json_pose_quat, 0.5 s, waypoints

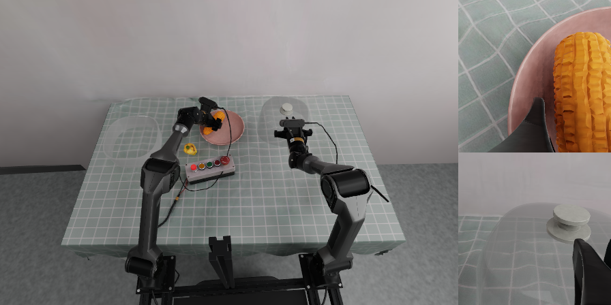R 510 -225 143, 99 -2 -15, -1 -100 1, 17. L 583 86 63, 51 -35 -79, -56 -83 0, 61. Camera -107 10 884, 54 1 -84, -2 -100 -2
{"right": {"position": [0.510, -0.225, 0.143], "rotation": [0.008, 0.758, -0.003, 0.652], "gripper": 0.017}, "left": {"position": [0.583, 0.086, 0.063], "rotation": [0.098, 0.903, -0.278, 0.311], "gripper": 0.061}}

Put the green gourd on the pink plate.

{"right": {"position": [0.510, -0.225, 0.144], "rotation": [0.004, 0.761, -0.003, 0.649], "gripper": 0.018}, "left": {"position": [0.564, 0.109, 0.109], "rotation": [0.095, 0.905, -0.279, 0.308], "gripper": 0.062}}
